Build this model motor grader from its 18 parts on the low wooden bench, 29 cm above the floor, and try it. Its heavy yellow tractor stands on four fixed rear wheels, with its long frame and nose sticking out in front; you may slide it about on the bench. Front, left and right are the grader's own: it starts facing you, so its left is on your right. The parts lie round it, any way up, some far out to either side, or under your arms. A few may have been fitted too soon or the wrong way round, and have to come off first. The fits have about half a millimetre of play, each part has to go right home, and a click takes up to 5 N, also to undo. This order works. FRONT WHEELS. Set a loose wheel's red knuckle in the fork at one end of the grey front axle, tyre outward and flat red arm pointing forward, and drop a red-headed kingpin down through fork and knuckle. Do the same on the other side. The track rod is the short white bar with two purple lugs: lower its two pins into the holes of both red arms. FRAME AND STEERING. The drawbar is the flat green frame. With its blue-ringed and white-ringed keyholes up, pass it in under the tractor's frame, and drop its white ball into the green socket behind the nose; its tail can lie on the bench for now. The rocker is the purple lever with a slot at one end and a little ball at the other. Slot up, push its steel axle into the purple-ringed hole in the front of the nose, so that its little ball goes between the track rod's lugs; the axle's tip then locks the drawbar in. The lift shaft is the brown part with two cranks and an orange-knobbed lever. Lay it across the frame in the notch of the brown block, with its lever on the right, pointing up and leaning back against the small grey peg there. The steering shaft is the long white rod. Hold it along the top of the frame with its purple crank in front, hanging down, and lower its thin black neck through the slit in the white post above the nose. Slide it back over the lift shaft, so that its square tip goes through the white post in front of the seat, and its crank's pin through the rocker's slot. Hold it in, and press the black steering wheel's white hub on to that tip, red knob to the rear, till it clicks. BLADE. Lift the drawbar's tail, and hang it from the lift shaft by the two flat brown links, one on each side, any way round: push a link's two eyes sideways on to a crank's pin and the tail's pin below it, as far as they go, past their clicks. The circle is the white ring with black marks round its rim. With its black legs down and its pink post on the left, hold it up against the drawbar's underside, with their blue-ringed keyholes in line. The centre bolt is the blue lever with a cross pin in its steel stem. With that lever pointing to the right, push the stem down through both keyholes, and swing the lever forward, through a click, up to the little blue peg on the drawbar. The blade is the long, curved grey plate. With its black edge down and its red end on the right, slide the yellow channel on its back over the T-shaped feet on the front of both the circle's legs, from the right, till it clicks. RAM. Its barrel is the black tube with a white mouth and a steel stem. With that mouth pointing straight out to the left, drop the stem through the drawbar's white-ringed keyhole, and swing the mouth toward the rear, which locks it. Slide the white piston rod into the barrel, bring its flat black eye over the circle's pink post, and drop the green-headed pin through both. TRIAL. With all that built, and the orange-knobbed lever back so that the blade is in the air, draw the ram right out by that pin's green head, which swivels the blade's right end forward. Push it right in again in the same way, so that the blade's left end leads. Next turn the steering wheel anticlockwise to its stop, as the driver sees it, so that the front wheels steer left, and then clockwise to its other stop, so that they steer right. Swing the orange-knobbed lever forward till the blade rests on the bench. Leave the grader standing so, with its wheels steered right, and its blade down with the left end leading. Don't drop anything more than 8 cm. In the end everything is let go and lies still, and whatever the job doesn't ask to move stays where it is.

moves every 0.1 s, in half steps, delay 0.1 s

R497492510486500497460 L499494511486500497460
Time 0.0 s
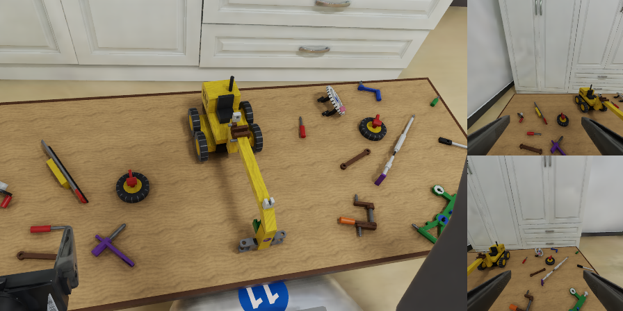C554 R618606322484537592599504515095 L453604293484537591598499518094

R495484518470498493460 L498486521471500494460
R494484529459498492460 L494484533461500493460
R492492534455498491464 L492490537456500493463
R489500539453498491476 L492498541455500491476
R496504543454502490490 L493502544455500491489
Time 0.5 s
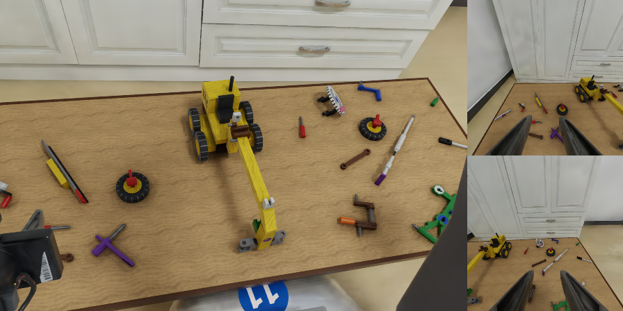C554 R616602327485557580599503517032 L452601298485558580598500518033

R496510547454500490500 L493510548455502491500
R491516549454498490500 L494514551457502491500
R482524552454496492500 L490522551456498493500
R476530551454492494500 L493528553455500491500
R482540552454496492500 L497536555455502491500
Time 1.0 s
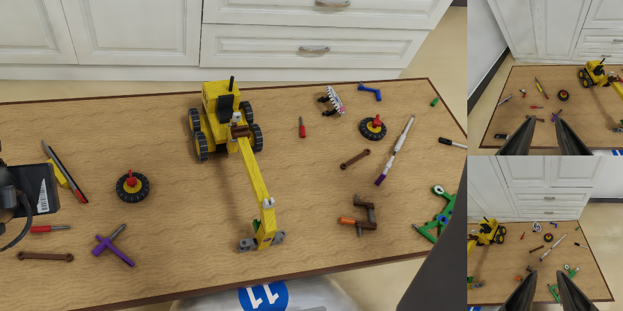C554 R615602338491582557599500516026 L450603308489582556598501518027

R486544554454498492500 L495542554457502491500
R487550547455498491500 L494546546459502492500
R488550541462498492500 L495544540463500492500
R491546531469498495500 L496538534470500493500
R493538523475498496500 L498534526478500495500
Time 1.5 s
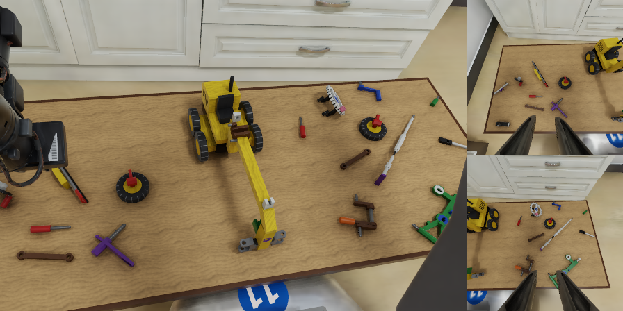C554 R612610349495595530599500517026 L448611319494596528598501518027

R494532517479498496500 L499528520482500495500
R495528513484498496500 L502522514486500497500
R495524509487498498500 L500518513488500496500
R496520507487500498500 L501516512490500497500
R496516507490500497500 L501514512490500497500
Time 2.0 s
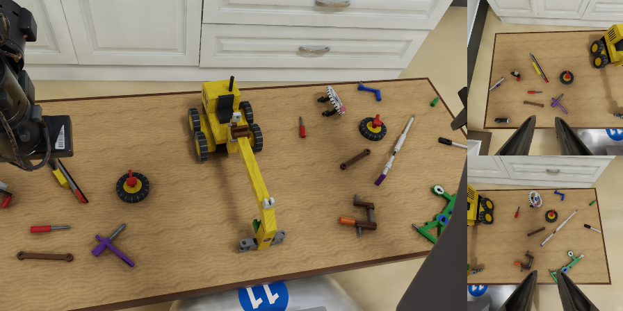C554 R611616352497598517598500518026 L448616322496599516598501517027

R495516509490500497500 L501512512492500498500
R496516507489498499500 L501512512492500498500
R497512505494498499500 L501508507
R499508502 L503502504
R498504499
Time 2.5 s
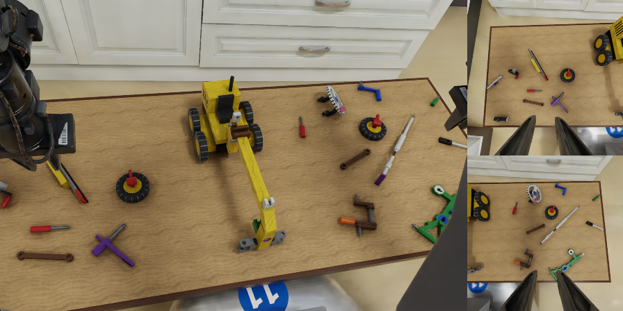C554 R611618354498599511598500518026 L448619324497599510598501517027

L503498504
L503498504
L503498504
hold
hold
hold
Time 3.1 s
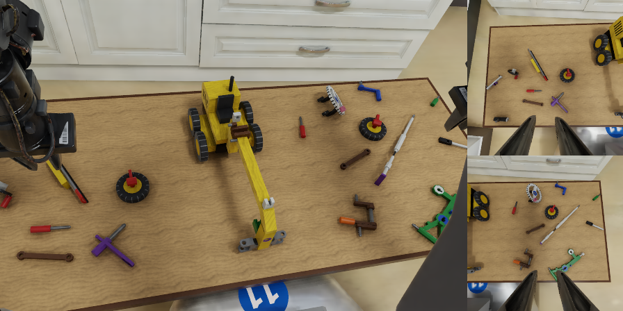C554 R611618354498599511598500518026 L448619324497599510599501517027

hold
L504496518499490497540
L509494536497478496540
L515520550497476496540
L518546552496480495528
L521562551494480495516
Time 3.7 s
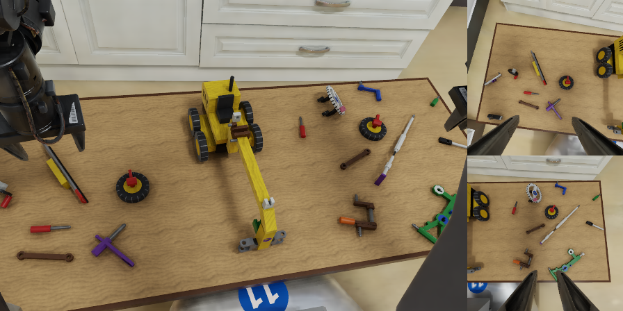C554 R611618354498599511598500518026 L450620330498600509595499532075

L515546537496488498506
L517550529496488498500
L522556532496482498500
L526568536495482497500
L521554524495490497500
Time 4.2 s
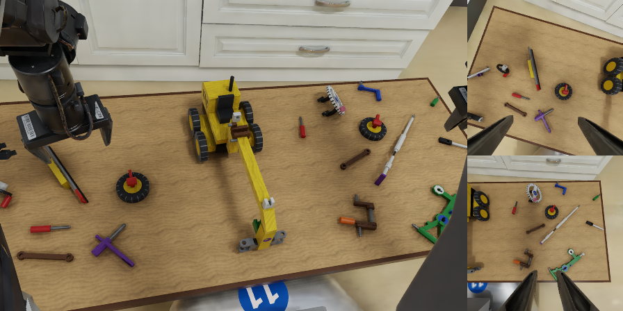C554 R611618354498599511598500519026 L454631339499600506588498547085

L521554520496488500500
L526560524496482500500
L533570528496482498500
L523556516496490498500
L523556512496490500500
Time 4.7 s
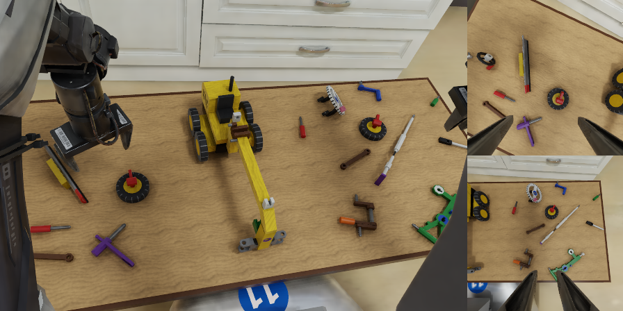C554 R611618354498599511598500519026 L459645345500600503580498560085

L528562515497484501500
L534570517496484498500
L526556507495490497500
L518548505496494498500
L514542503500494500500
